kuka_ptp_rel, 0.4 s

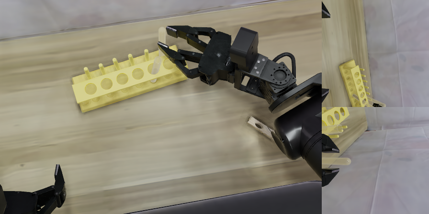R joints -5 -16 30 -61 -14 -24 33, 461 -37 127, 57 80 -17, 82 -58 -1, 27. L joints 60 10 4 -143 7 27 -4, 262 228 201, 82 -14 -56, -17 -99 0, 107. Camera 161 23 941, 21 -3 -98, -15 -99 0

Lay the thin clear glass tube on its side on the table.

R: PTP_REL {A1 -0.82, A2 0.37, A3 0.71, A4 0.58, A5 -0.09, A6 0.04, A7 -0.41}
R: GRIP(5.3)
